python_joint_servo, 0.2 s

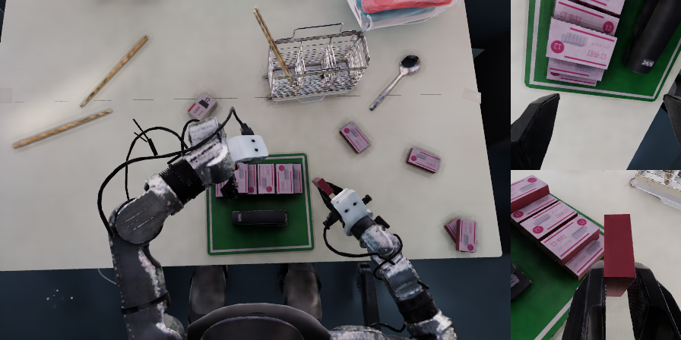R joints 11 -58 3 -33 42 24 15, 273 -148 82, 74 52 -43, 62 -78 12, 14. L joints -106 31 -92 24 -44 68 -77, 288 52 121, -21 -15 -97, -93 -29 24, 78. Camera 149 7 863, 21 -1 -98, -1 -100 1
right.servo_j([0.186, -1.014, 0.053, -0.570, 0.731, 0.423, 0.254])
right.gripper.move(0.014)
left.servo_j([-1.848, 0.548, -1.612, 0.419, -0.766, 1.187, -1.344])
left.gripper.move(0.078)

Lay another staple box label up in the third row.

right.servo_j([0.152, -1.026, 0.104, -0.574, 0.606, 0.276, 0.365])
right.gripper.move(0.000)
left.servo_j([-1.838, 0.667, -1.533, 0.385, -0.863, 1.208, -1.361])
left.gripper.move(0.079)
